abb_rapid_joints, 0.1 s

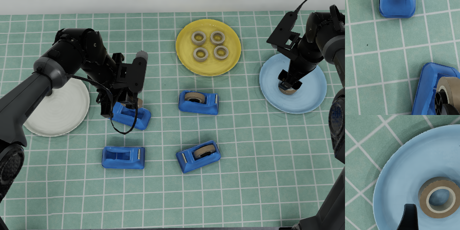R joints -4 116 -85 -2 60 -60, 403 -334 77, 9 0 -100, 79 -60 7, 72. L joints -23 106 -83 -22 65 84, 326 74 113, -3 -35 -93, -99 15 -3, 12. Camera -1 0 858, 35 -3 -93, -3 -100 3
T_ROB_R: MoveAbsJ [-4.4,115.5,-84.9,-1.5,59.6,-59.5], vmax, fine, tool0;
T_ROB_R: g_MoveTo 71.7;
T_ROB_L: MoveAbsJ [-23.0,106.3,-83.1,-22.1,65.0,84.2], vmax, fine, tool0;
T_ROB_L: g_MoveTo 11.6;

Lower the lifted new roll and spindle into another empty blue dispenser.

T_ROB_R: MoveAbsJ [-5.6,118.6,-87.5,-1.7,62.7,-60.8], vmax, fine, tool0;
T_ROB_R: g_MoveTo 72.1;
T_ROB_L: MoveAbsJ [-23.4,107.6,-83.6,-21.5,66.1,85.8], vmax, fine, tool0;
T_ROB_L: g_MoveTo 0.0;
